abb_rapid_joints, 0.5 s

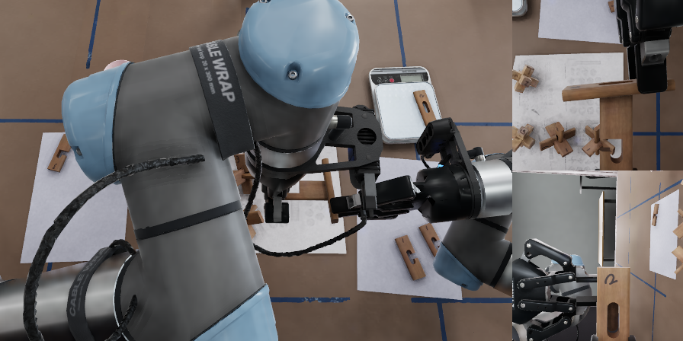R joints 35 -76 92 26 121 112, 316 -144 293, -10 98 -15, 0 -15 -99, 28. L joints -25 -156 -103 -55 -106 19, 342 -52 300, 0 0 -100, -100 1 0, 28. Camera 182 -25 809, 34 -1 -94, 0 -100 1
T_ROB_R: MoveAbsJ [34.7,-76.1,92.1,26.0,121.2,112.2], vmax, fine, tool0;
T_ROB_R: g_MoveTo 28.0;
T_ROB_L: MoveAbsJ [-25.4,-155.5,-103.3,-54.7,-106.0,18.6], vmax, fine, tool0;
T_ROB_L: g_MoveTo 28.1;

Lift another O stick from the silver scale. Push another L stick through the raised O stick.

T_ROB_R: MoveAbsJ [32.5,-76.3,90.8,29.1,116.5,112.4], vmax, fine, tool0;
T_ROB_R: g_MoveTo 0.3;
T_ROB_L: g_MoveTo 0.0;
